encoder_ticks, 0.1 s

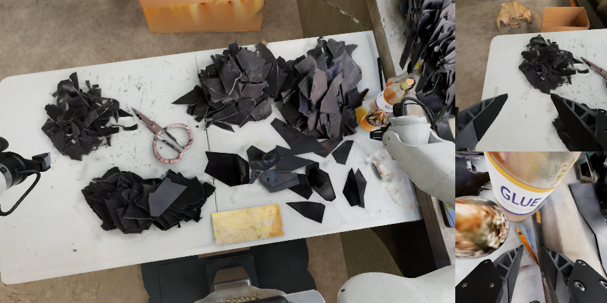R joints -48 -10 15 -89 98 35 -37, 371 -546 28, 28 -39 -88, -20 -92 34, 30. L joints -26 0 43 -97 -90 41 4, 431 453 144, 49 -4 -87, -9 -100 0, 78. Camera 158 -10 987, 24 -4 -97, -16 -99 0
1501,1938,2222,1038,3167,2448,1627,30,1758,2043,2541,942,1023,2515,2096,78

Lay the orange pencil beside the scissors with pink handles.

1499,1933,2220,1044,3164,2444,1630,29,1758,2043,2541,942,1023,2515,2096,79
